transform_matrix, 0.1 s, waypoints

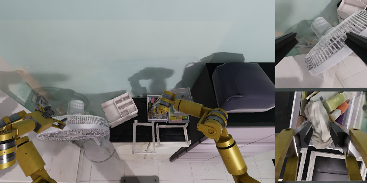R 552 -117 93, 34 -5 -94, 19 -97 12, 34. L 400 458 439, 53 -1 -84, -51 -80 -32, 91. Camera 57 56 1273, 50 -2 -87, -1 -100 1
right matrix: 0.921 0.188 0.341 0.552 0.218 -0.975 -0.049 -0.117 0.323 0.119 -0.939 0.093; gripper: 0.034
left matrix: 0.670 -0.514 0.535 0.400 -0.606 -0.796 -0.006 0.458 0.429 -0.320 -0.845 0.439; gripper: 0.091

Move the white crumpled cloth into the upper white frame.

right matrix: 0.919 0.187 0.346 0.543 0.215 -0.976 -0.045 -0.110 0.329 0.116 -0.937 0.166; gripper: 0.028
left matrix: 0.672 -0.513 0.534 0.400 -0.606 -0.796 -0.003 0.459 0.427 -0.321 -0.845 0.438
